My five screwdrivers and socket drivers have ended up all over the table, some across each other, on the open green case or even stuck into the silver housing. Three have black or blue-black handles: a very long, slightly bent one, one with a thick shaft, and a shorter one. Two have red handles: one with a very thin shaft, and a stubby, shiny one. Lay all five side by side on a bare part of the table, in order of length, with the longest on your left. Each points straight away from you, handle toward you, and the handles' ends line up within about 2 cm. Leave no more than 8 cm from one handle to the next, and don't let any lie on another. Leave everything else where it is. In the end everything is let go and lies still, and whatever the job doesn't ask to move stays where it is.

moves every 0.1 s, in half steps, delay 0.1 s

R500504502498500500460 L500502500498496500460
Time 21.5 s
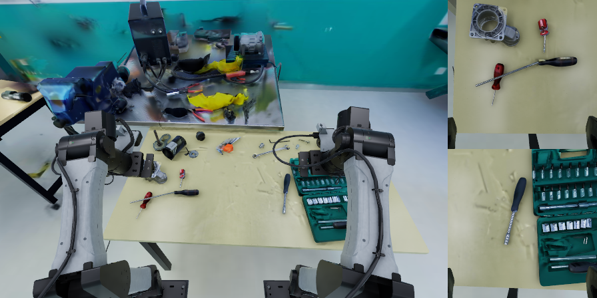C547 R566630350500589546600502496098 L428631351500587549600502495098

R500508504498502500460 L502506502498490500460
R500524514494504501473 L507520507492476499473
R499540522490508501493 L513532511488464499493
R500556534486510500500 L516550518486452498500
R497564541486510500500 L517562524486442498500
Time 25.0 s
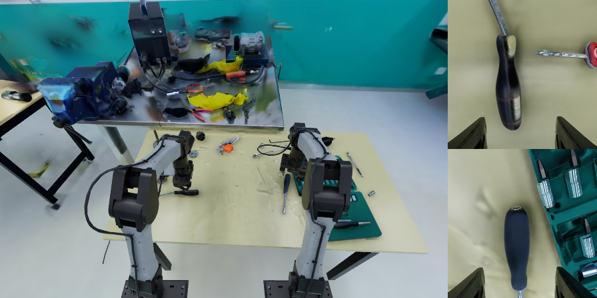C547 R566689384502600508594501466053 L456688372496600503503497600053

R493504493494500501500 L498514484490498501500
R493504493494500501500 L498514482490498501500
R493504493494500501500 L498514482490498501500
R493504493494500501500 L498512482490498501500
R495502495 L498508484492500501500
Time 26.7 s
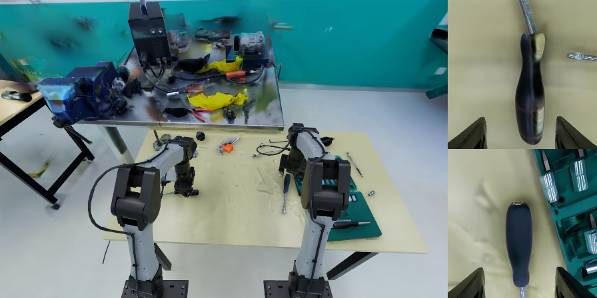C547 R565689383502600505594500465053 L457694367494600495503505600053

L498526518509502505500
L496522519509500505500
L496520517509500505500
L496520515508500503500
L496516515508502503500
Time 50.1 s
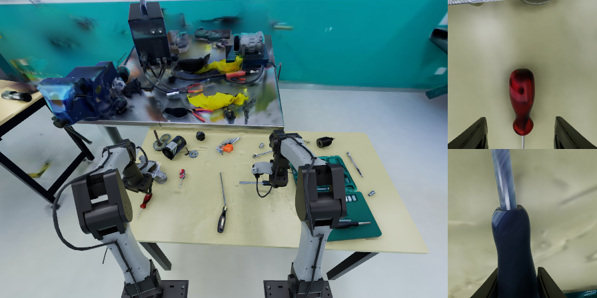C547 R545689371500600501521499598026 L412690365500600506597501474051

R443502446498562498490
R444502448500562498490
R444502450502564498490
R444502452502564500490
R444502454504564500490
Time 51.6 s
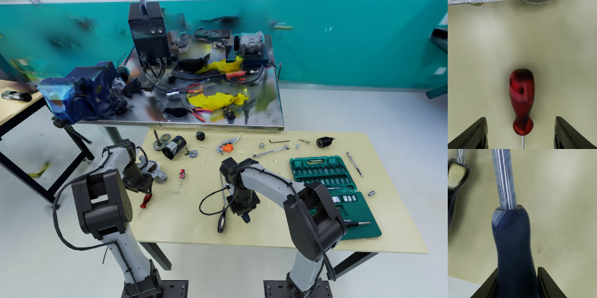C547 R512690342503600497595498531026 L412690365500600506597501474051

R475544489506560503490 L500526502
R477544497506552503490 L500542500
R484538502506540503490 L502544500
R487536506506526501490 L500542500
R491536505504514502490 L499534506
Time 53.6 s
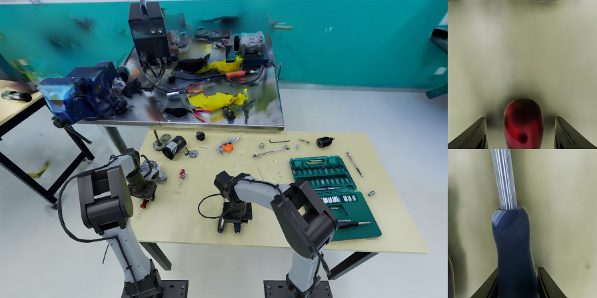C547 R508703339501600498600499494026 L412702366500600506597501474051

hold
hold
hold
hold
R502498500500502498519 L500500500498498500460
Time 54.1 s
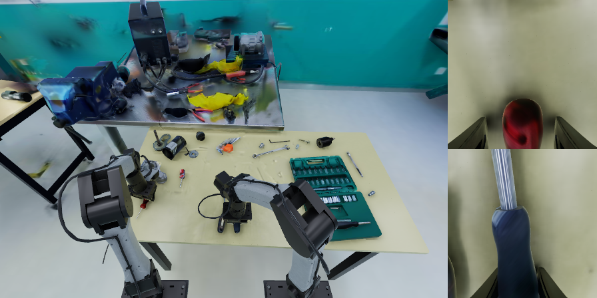C547 R507703339500600499600500494026 L412702366500600506597501474051

R502498500500502498519 L500500500498498500460
R502500500500500500517 L498500500500498500467
L498498500500500500475
L498498502500500500475
L500498500500500500475
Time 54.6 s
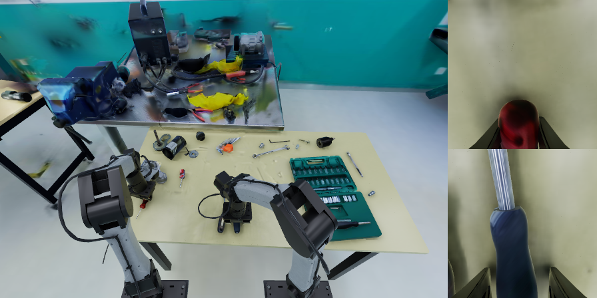C547 R507703339501600499600499494044 L412703366500600505597501475026

R500490500
R498482500
R496464504 L498490502
R493448509 L498480502
R491438511 L502464504500504500490
R495438507 L506446503502508502490
R508444501500506500500 L524438497502522502490
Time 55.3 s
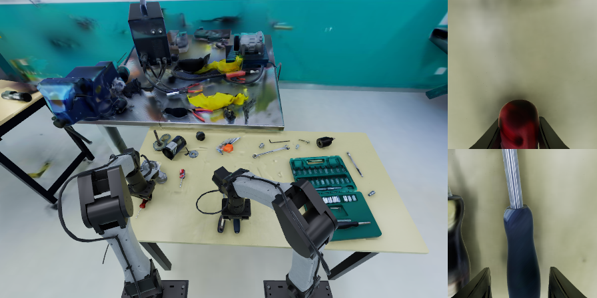C547 R506698341501600499600499494044 L412701366500600505597501475026

R520450498500512500500 L541434489502536502490
R544458495500522500500 L562432483504550502490
R560462495502530500500 L573430483506556501490
R576470495502536500500 L576442479506558501490
R585480488500538500500 L577458471504558500490
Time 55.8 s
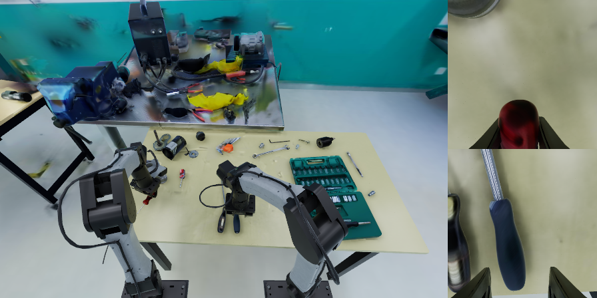C547 R511690341500600500599500484044 L421693365501600505589501454026

R587488486498538498500 L578472465502558500490
R585490488498538500500 L578478465502558500490
R581490489500536500500 L579480469502558500490
R581490489500534500500 L577480471504558500490
R579488487500534500500 L577482471504558498490
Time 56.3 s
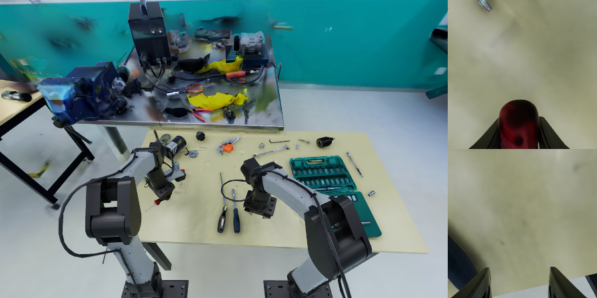C547 R529689340500600499592499460044 L437691361503600503567501426026

R579490487500534500500 L577482469504558498490
R579492485500534500500 L577482471504558498490
R579492485498534500500 L577482471504558498490
R579492485498534500500 L577482469504558498490
R579492485498532500500 L575482469504558498490
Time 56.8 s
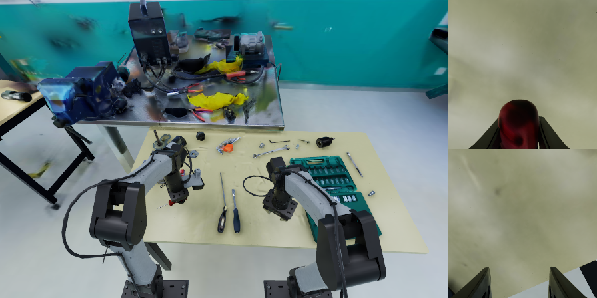C547 R545687338500600500579500439044 L453690357504600502537501407026

R577492483498532500500 L575482467504558498490
R577492483500530500500 L575482467502558496490
R575492483500528500500 L573482469502556496490
R577492483500528500500 L573482471502556496490
R575492483498528500500 L576482475504556496490
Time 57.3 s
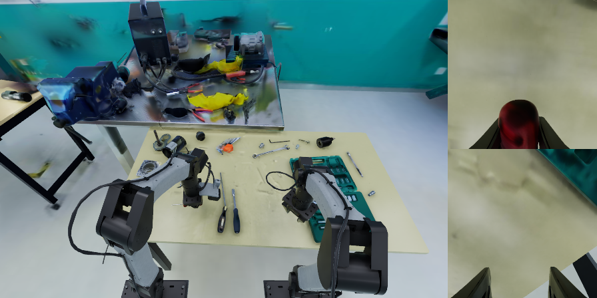C547 R562686337500600500561500421044 L469690352504600500502500400026

R575492485500528500500 L580482479504558496490
R575490489500528500500 L580484479502558496490
R576488495500528500500 L578488479500558498490
R578488499500528500500 L578490477500558498490
R578490497500528500500 L578488475500558498490
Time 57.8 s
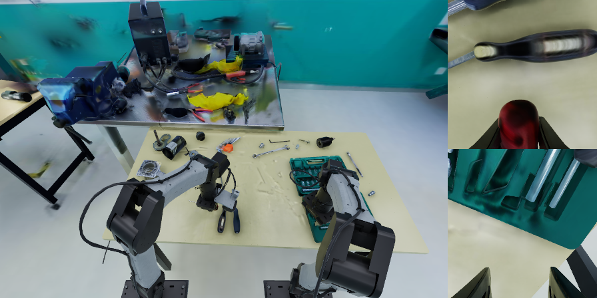C547 R577686334500600500541500409044 L485689348505600500467501405026

R578492495500528500500 L576488475500558498490
R578492495500528500500 L576488475500558498490
R578492495500528500500 L574488475498558498490
R578492495500528500500 L573490473498558498490
R574490493500530500500 L573490473498558498490
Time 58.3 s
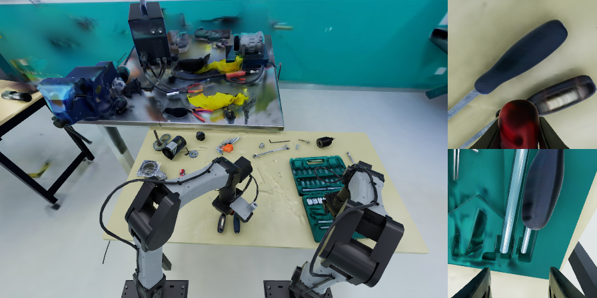C547 R594685332500600500519500402044 L501689344505600498437502423026

R568492494500530500500 L575490471498558498490
R548494494498524500500 L575490471498558498490
R532496496498518502500 L573492469496560498490
R516496496498512502500 L571498468496560500490
R508496497500508502500 L571504468496560500490
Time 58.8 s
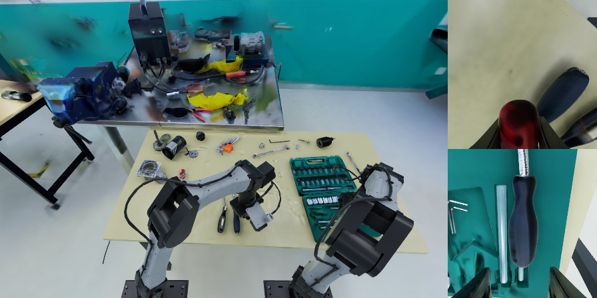C547 R604684331500600500504500400044 L518689339505600497414502449026

R506496497 L569512468496560500490
R504496500 L565516468496556500490
R504496500 L543510475496542500490
R504496500 L534512478496538500490
R504496500 L526512483496536500490
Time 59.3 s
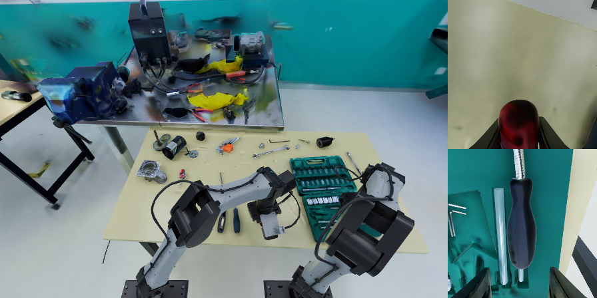C547 R605684331500600500502500400044 L531694335503600495403502478026

L526514485498534500490
L520510484498528500490
L513510486498520498490
L511508491498514498490
L509510495498512496490
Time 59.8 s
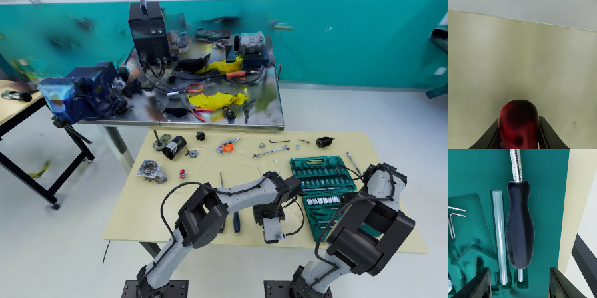C547 R605684331500600499501499400044 L535698333501600494400501492026

L507516493498510498490
L507516491498510498490
L503518490498508498490
L501520488496506500490
L499516488496506502490
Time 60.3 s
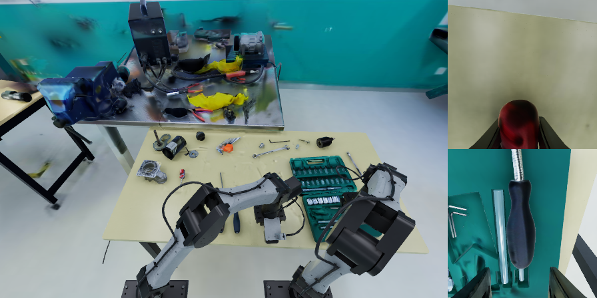C547 R605684331499600500501500400044 L536700334503600495400502494026

L501510488496506500490
L499506488496506500490
L499502488498506500490
L498502486496506500490
L496502486496506500490
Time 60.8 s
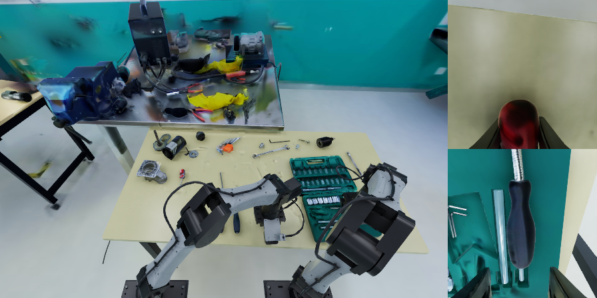C547 R605684331499600500501500400044 L536701334502600495400502495026

L499500488
L497498492
L500496496
L500496498
L498496498
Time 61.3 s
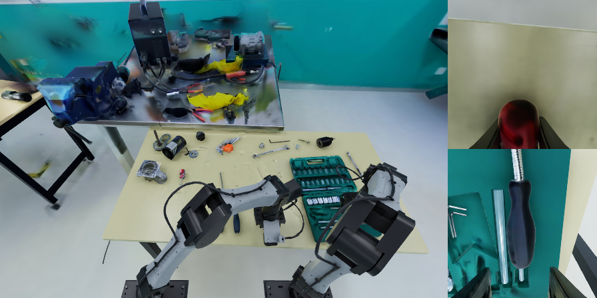C547 R605684331499600500501500400044 L536702332502600493400502497026

L498496500
L498496500
L500494500
L500496500
L500496500
L500496500
L500496500
L500496500
L500496500
L500496502
L500496502
L500496500
L500496502
L500496502
R500502500500500498508 L500496502
R502506502500500496508 L502496502
R504524502499500492505
R506538501499500490500
R504540498499500492500 L502496502
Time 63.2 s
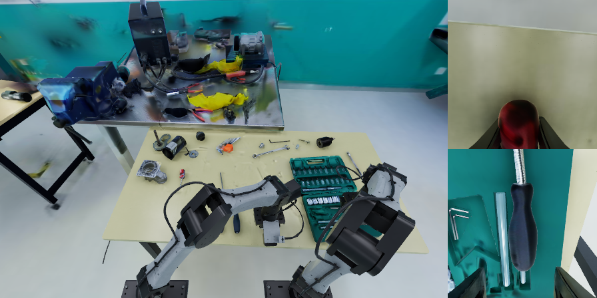C547 R605685331500600500501500400051 L536702332501600493400501497026

R504538500499500492500 L502496502
R506534503499500492500 L502496502
R504534502
R502532502
R500530500
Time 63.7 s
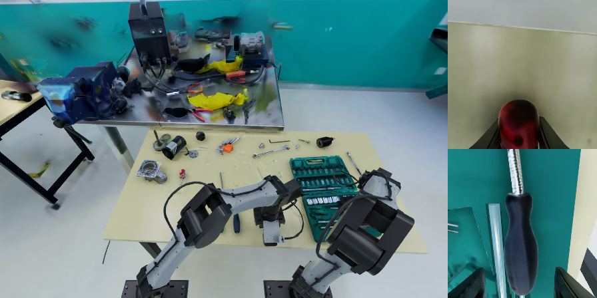C547 R606691331503600501500501400052 L536702332501600493400501497026

R500526500
R500526498
R500526498
R498524496
R497518494
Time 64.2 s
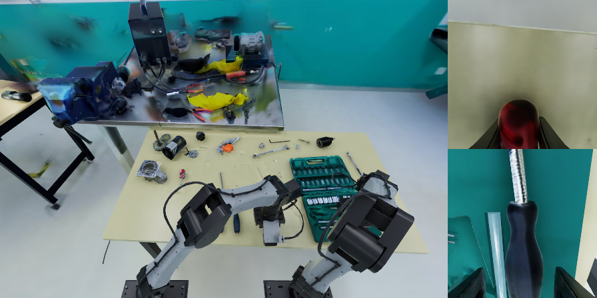C547 R607694332503600501500501400052 L536702332501600493400501497026

R495514495
R495512495
R495512495
R495510495
R495508495
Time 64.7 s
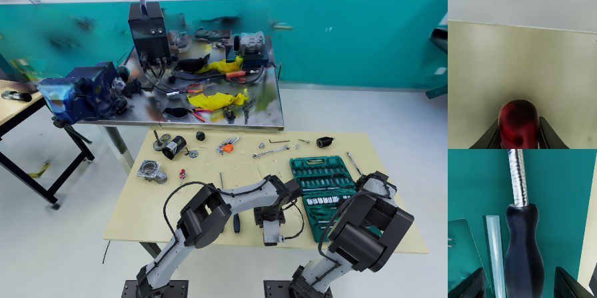C547 R607695331504600501500501400052 L536702332502600493400501497026

R498504498
hold
hold
hold
hold
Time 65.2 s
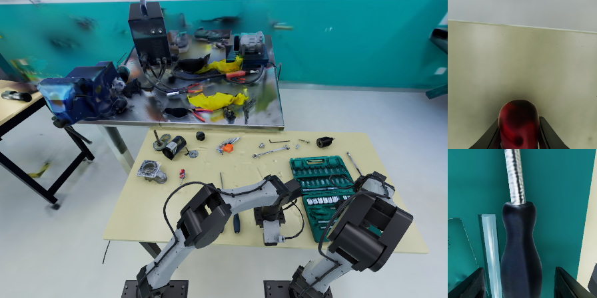C547 R606696331505600500501500400052 L536702332502600493400502497026

R500502498500500502460 L500500500500500500519
R500502500500500502460 L500500500500500500519
R500500500500500502467 L500500500500500500517
R498500500500500502473
R498500500500500502473
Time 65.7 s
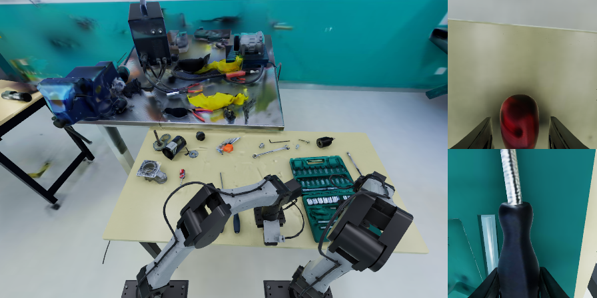C547 R606696331505600499501499400028 L536701332502600493400502497043

R498500500500500502473
L500494500
L502486502
L504468504
L504458504
L502458502
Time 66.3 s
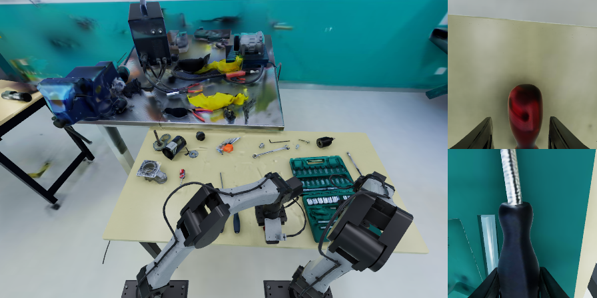C547 R606696331505600499501499400028 L537697333504600494400503497043

L498462498
R500492500 L492474497497490506500
R500482500 L488486497495480509500
R496466500500498500490 L480498502495464509500
R494450501502494500490 L477500509497452508500
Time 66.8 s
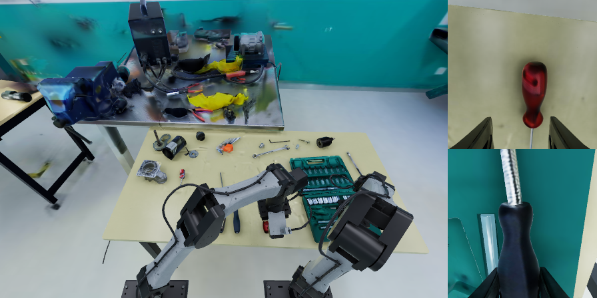C547 R606695331503600499501499400028 L539688334505600495400505493043

R480442502502484498490 L468508518497444506500
R464436504504474498490 L459508527499440506500
R442438505505464495490 L444508539498436504500
R432442506505458495490 L439508547500436502500
R426454503506456497490 L439510549502436502500
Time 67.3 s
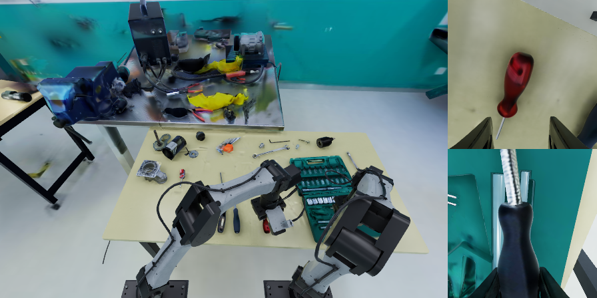C547 R600688332502600498512498401028 L532687337504600494407501462043

R421470497502456500490 L441512549502438502500
R419484493500458500490 L441514549502438502500
R421488495502458500490 L440516551502438502500
R423490497502458500490 L438516552502438502500
R425490497504458500490 L438514552504440502500
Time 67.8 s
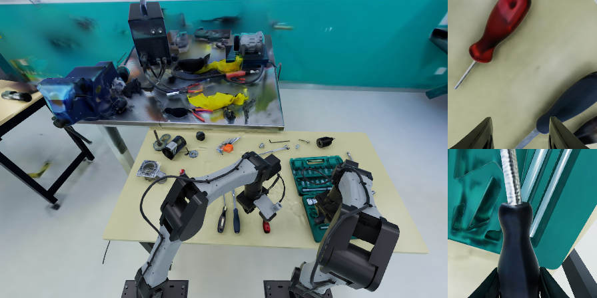C547 R584685333501600498539498408028 L520687346505600495428500431043

R425492499504458500490 L439514549504440502500
R423492499504458500490 L439512549504440502500
R425492499504460500490 L438514552502440504500
R425494499504460500490 L436514552502438504500
R427494498504460500490 L435516550502438504500
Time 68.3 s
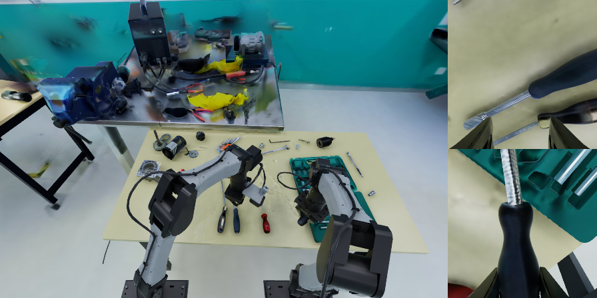C547 R568686334500600497563498423028 L508687355506600498458500409043

R427494498504460500490 L433516546502440504500
R427494498506460499490 L435514546502440504500
R427496498506462499490 L433514548502440504500
R427496498506462501490 L433514548502440504500
R428496502506462501490 L433514548502440504500
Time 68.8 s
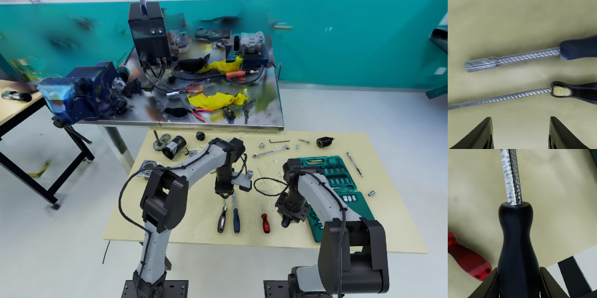C547 R552687334500600496582497443028 L496687363505600500493500400043

R428500504504462502490 L433514548500438504500
R426502509504462502490 L433514548500438504500
R425508513506462501490 L433516550500440504500
R424510521508462503490 L436516552501440506500
R422514523511462505490 L435520550499440506500
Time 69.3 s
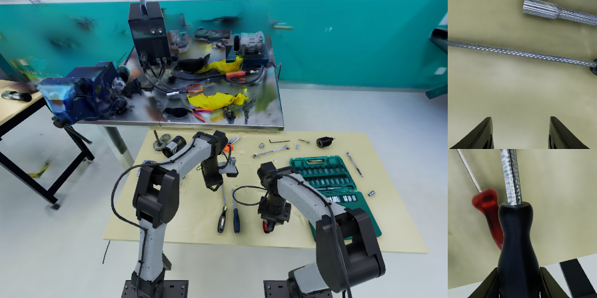C547 R537689333502600493594496467028 L483686372505600502530500405043

R424520525509462505490 L433526550497440506500
R430526524511464507490 L431534546493440507500
R437530526511464507490 L429538547493438507500
R455534525511474507490 L431538544493438507500
R470536522511482507490 L431536544493438507500
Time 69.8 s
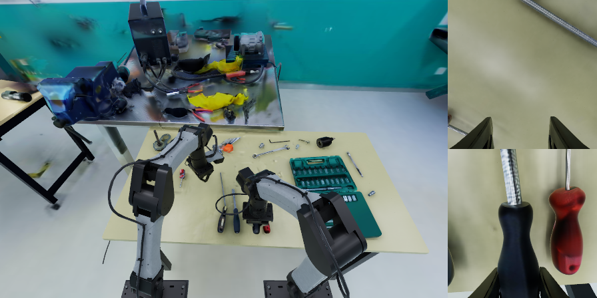C547 R524696334503600492599496489028 L471685381504600505562501422043

R484528518509490505490 L431534544493440507500
R489520511509492505490 L429536545493440507500
R493512509506494503490 L428536543493440505500
R494510503504494502490 L430538540491440505500
R496506500504494500490 L449538528491456505500
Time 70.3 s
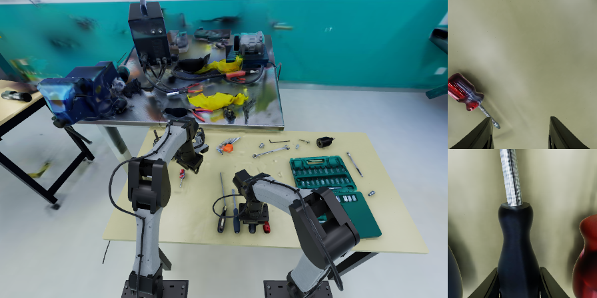C547 R522701336501600495600499493028 L459685389503600506586500449043

R498506500 L454538523491458505500
R498504498 L458540517491462505500
R498504498 L458538521491462505500
L462540517491470505500
L465540514491470505500
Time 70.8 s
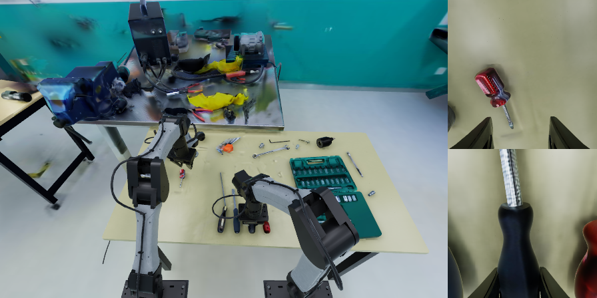C547 R521701336501600497600498494028 L452684394502600505595500470043

L469540510491470505500
L471540511493470505500
L469540514493468505500
L473542511493476505500
L473542511493466505500
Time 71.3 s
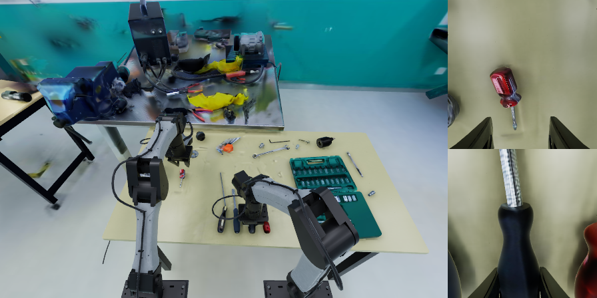C547 R521701336502600497600498495028 L449684396502600505599499486043

L471542511491458505500
L475540511491464505500
L477542509493470505500
L480542500491474505500
L482542500491482505500
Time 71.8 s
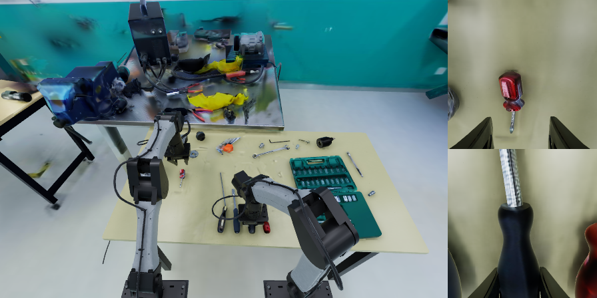C547 R521702336502600497600498496028 L448684397501600505600499503043

L482542500491486505500
L482542502493492505500
L482542504493494505500
L482542504493494505500
L482542504493494505500
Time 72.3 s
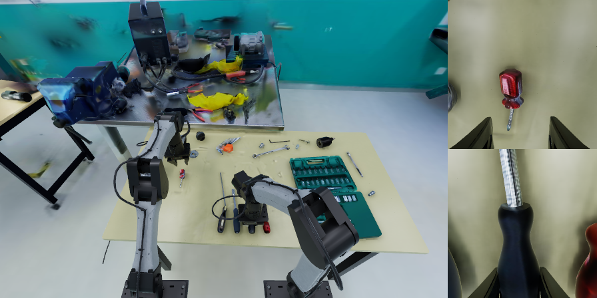C547 R521702336502600497600498496028 L447685397501600503600499508043

L484538504495496505500
L489522505
L495508505
hold
hold
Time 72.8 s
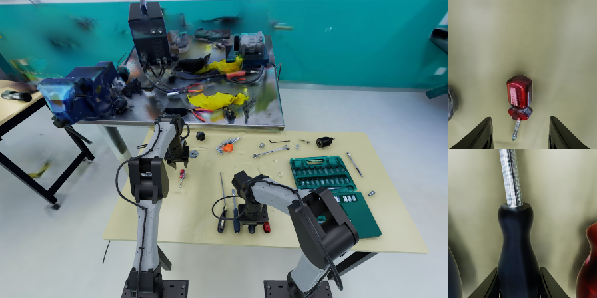C547 R521702336501600497600499496028 L445689397499600500599501510043

hold
L502502496
L502500496
hold
hold
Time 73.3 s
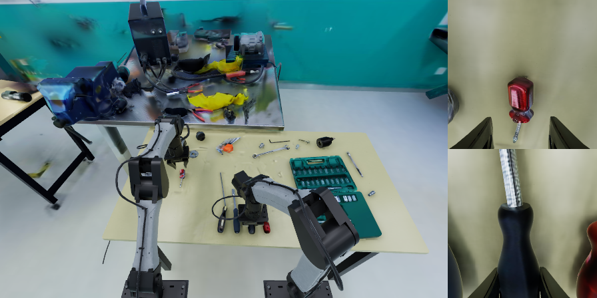C547 R521701336501600496600499496028 L445690397499600500599501510043

hold
L502502498500500498508
L502506498500500498508
L500524496500498498505
L500532498
L500526502
L501510510510498499500
